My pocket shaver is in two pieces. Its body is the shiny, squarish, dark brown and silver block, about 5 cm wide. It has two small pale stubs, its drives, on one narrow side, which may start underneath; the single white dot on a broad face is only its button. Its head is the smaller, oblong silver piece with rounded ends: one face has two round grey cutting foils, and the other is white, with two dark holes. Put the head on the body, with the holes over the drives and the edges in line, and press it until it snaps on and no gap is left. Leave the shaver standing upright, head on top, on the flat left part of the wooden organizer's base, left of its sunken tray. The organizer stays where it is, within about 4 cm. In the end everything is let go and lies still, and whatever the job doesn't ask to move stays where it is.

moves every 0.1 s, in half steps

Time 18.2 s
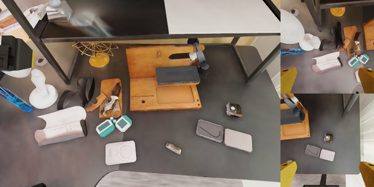C558 R582565295502588547600500494094 L425565307504588548600498495094

R501516504497508505500
R504532507495516510500
R506550513490526516500
R509558516489534521500
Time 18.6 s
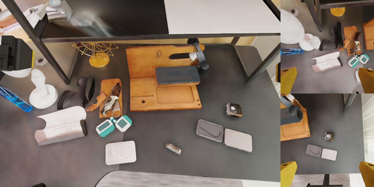C558 R583571296501590543599505487094 L425565307504588548600498495094

R509560519487540525500
R510558518488544526500
R510554518490546528500
R506550516491548529500
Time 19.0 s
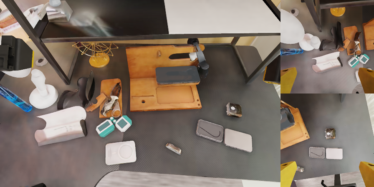C558 R584581298499594535593514466094 L425565307504588548600498495094

R505548517489548530500
R505546517489546530500
R505546517489546530500
R503544516489546530500
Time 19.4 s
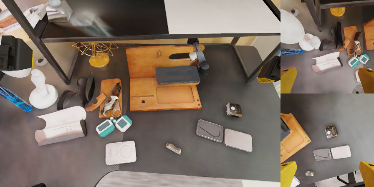C558 R586589300494596528580522444094 L425565307504588548600498495094

R503544516489546530500
R503542516488546529500
R503544516488546529494
R502542517488546529494
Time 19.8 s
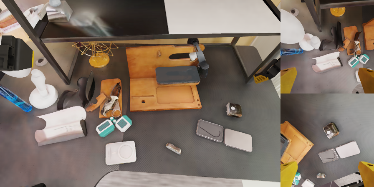C558 R587596302488596524565526428092 L425565307504588548600498495094

R503542516489548530494
R502542517489548530500
R500542516487546530495
R499542514487546530500
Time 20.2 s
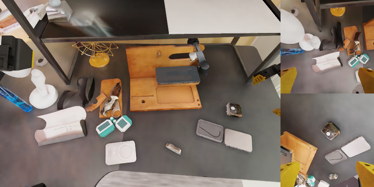C558 R588604304479596520540527412084 L425565307504588548600498495094

R500544516487546530495
R500542516487546530500
R500542516488546532500
R499542514488546532500
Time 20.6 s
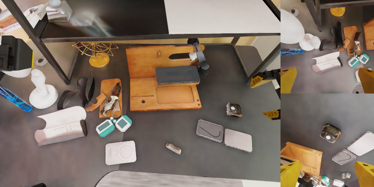C558 R589612306471594518516523404080 L425565307504588548600498495094

R496544514487546530500
R495546515487546530500
R493544514488544529500
R494540511490538525500
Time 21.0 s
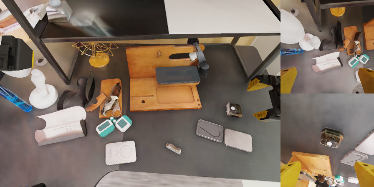C558 R589620308464591519492517402080 L425565307504588548600498495094

R494532508490532522500
R495522507493524517500
R495518507496518514500
R495516507498512510500
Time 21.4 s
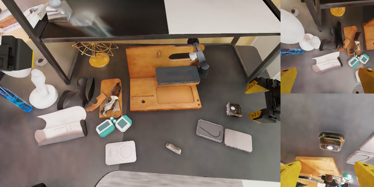C558 R588623309460589520480513403080 L425565307504588548600498495094

R497518505498510510500
R495520504498510510500
R495520504498510510500
R495518504498508507500
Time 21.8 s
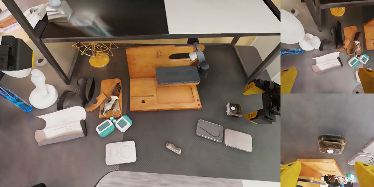C558 R588626309459589520476511403080 L425565307504588548600498495094

R498512504498506507500
R500506503500504506500
R500504503
hold
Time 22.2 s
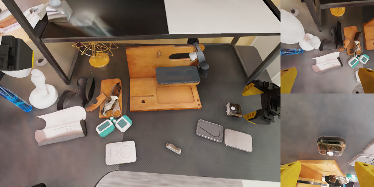C558 R588627309458588520475510404080 L425565307504588548600498495094

hold
hold
hold
hold
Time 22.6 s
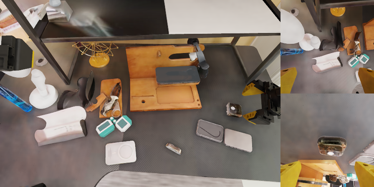C558 R588627309457588521474510404080 L425565307504588548600498495094

hold
hold
hold
R496512501496502501500
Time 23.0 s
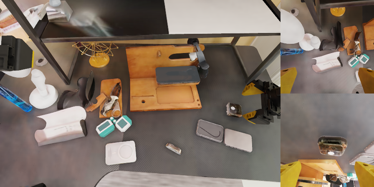C558 R588627310457588521474510404080 L425565307504588548600498495094

R492522499493502504500
R484534500488502508500
R482536500488502508500
R483528502490502506500
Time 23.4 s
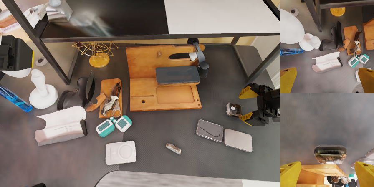C558 R587633309454587517471504404080 L425565307504588548600498495094

R481522503493500504500
R480518504494498502500
R480516504494498502500
R480516502494498502500
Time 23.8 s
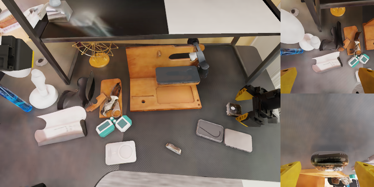C558 R586636310453587515470500405080 L425565307504588548600498495094

R481514503
R481514503496498501500
R480512502494498502500
R483508502
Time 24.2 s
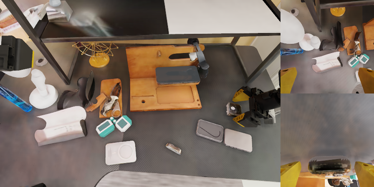C558 R584638310452587513470498405080 L425565307504588548600498495094

R489504502
R490500504
R491500502
R491498502
R491498502
R493498504
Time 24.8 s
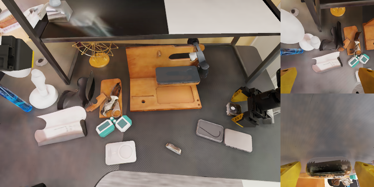C558 R583639310451587512470497405080 L425565307504588548600498495094

R494500502
R498500501
hold
hold
hold
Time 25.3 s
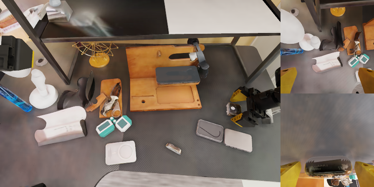C558 R583639310451587512471497404080 L425565307504588548600498495094

R501498502502500499460
R501498502502498499460
R501498502502500499481
R501498502502498499486
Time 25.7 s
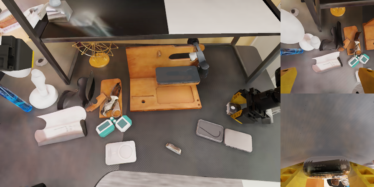C558 R583639310451587512471497404054 L425565307504588548600498495094

R501498502502498499486
R501498502502498499486
R497482500 L522510492500498494500
R495466497 L544522480501496486500
R479450489 L564526470503494479500
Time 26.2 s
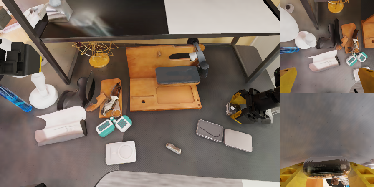C558 R582639310451586511471496404054 L427568306506589545600496494094

R467434481 L575518464506490473500
R459424477507502496490 L578514464508488469500
R447432461504502499490 L574516467505486466500
R439448452501502502490 L572518466504484465500
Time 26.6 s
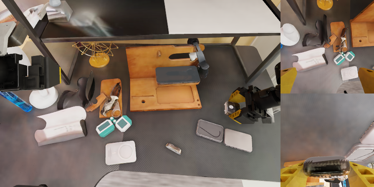C558 R576630307452587512473499404054 L439573300514587548599485498094

R433454445501500504490 L572518466502486463500
R452464460 L553508472503488470500
R449464463504498507490 L551508474502488472500
R439466458505492509490 L555510475502488469500
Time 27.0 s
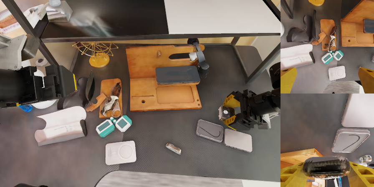C558 R567626300451587511475498403054 L448577296523584550596472502094

R424462450506488513490 L563516469502488466500
R444466464508492512490 L546508476500488473500
R441468469508488515490 L546508476499488472487
R431468467507484517490 L550512478502488469487
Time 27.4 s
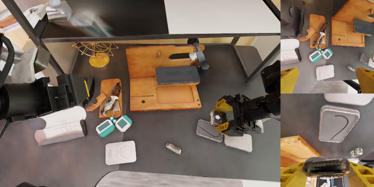C558 R556622294446584509484500401054 L458581292534579552590458506085

R416464462507478520490 L556518470501486467493
R411460469508476522490 L557518468498484464489
R409460476508474525490 L557520471500482463489
R419464480505478524490 L548520476498480467495
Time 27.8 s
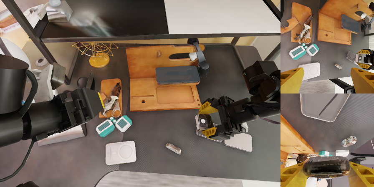C558 R542618290438578502499503400054 L469585286546571554581442507071

R420464488507478526490 L546524476497478466492
R415462494505474527490 L549524481498478464492
R423464501504476526490 L541524483496478469500
R421460510505476527490 L539528487495478470500
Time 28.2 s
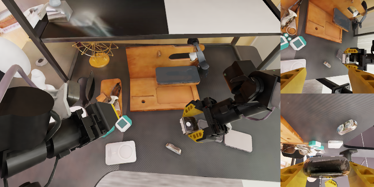C558 R530616287431572492513502401054 L479590282555562556570429511064

R418456516507474529490 L542530493498478467500
R424458516508476527490 L536530495499480472500
R421456516507474529490 L526530499497482479500
R417456512504472529490 L522526507498482483500
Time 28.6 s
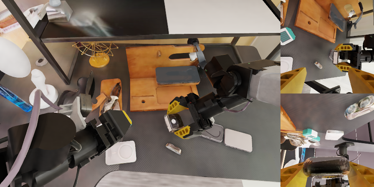C558 R518613288425564483527505404054 L486595281560554560558420515064

R419456510504474529490 L519524507498486486500
R419454502502474527490 L510518505498490491500
R425454496501478526490 L501510504499494496500
R429456498500480524490
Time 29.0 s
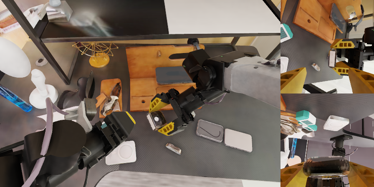C558 R506609288423557472539508408054 L488598281559552561554418518064

R441460499500482521490
R460466500500488518490
R467468499500492516490
R470468499502492514490
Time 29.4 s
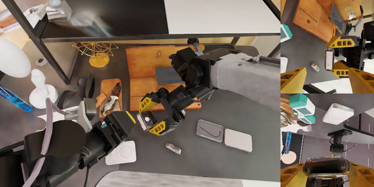C558 R499607287422553466545510411054 L488598281559552562553417518064

R467468499501492513490
R470472499501494513490
R474474501499496511490
R476474503498496510490
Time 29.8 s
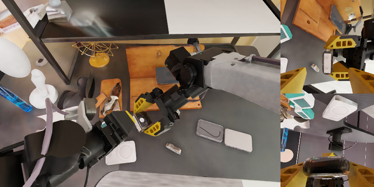C558 R496606286422551463548511413054 L488598282559551562553417518064

R476472503498496510490
R476472503499496511490
R483474502498498510490
R487478503498500510490
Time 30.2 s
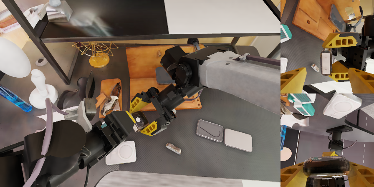C558 R494605286422550462550512414054 L488598281559551562553417518064

R491480505497500508490
R493480504497500508490
R491480505498500507490
R491478505499500508490
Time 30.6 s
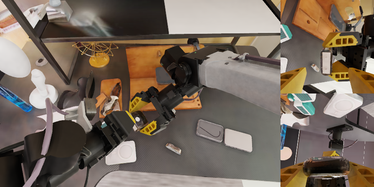C558 R493604286421549462549512414054 L488598281559551562553417518064

R493482504500500506490
R496488501
R500494500
hold
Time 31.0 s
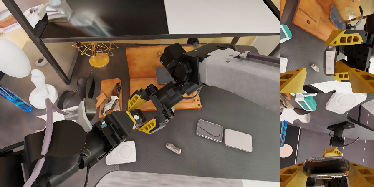C558 R492602286420547461549513414054 L488598281559551562553417518064

hold
hold
L508502506501500502500
L515504514504500502500
L519508518
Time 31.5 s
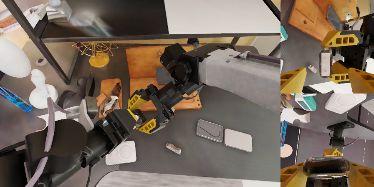C558 R493602286420547461549513414054 L490597283560549563551416517064

L516516518502500506500
L509516516504500507500
L506514516504500507500
L503508513504500505500
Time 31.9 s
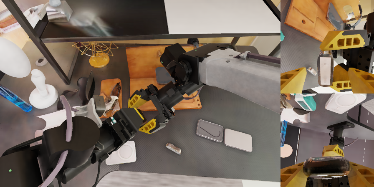C558 R493602286420547461549513414054 L493599285560550563552416517064

L502510511
L503510513
L503512516
L502512514
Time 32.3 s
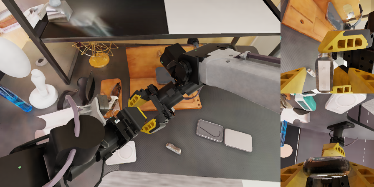C558 R493602286420547461549512414054 L494600285560549563552416516064

L496508511
L494506508
L494504508
L495504507
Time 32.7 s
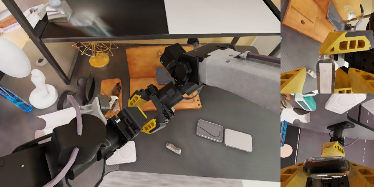C558 R493602286420547461549512414054 L494601286559550563553417516064

L495502507
L498502504
hold
hold
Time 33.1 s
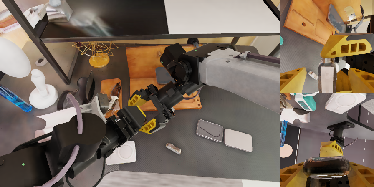C558 R493602286420547461549513414054 L494601287558550564554417516064

hold
hold
L500498500500500500460
L500500500500500500460
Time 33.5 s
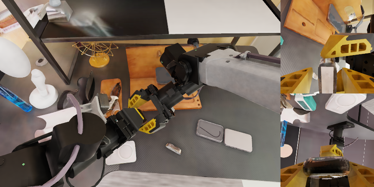C558 R493602286420547461549513414054 L494601287558550564554417516034

L500498500500500500466
L500498500500500500485
L500500500500500500487
L500500500500500500487
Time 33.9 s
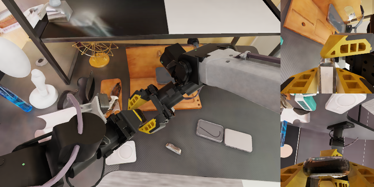C558 R493602286420547461549513414054 L494601287559550564554417515023

L500500500500500500487
R500500500500500500518
R500500500500500500518
R500500500500500500513
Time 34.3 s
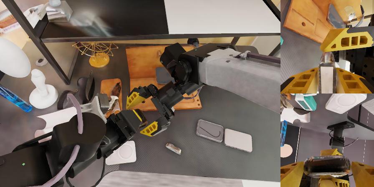C558 R492602286420547461549513414070 L494601287559550564554417516023

hold
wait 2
R510496505 L496512501495494507490
R521490508 L491526505489488512490
R534482518 L480522507485480519490
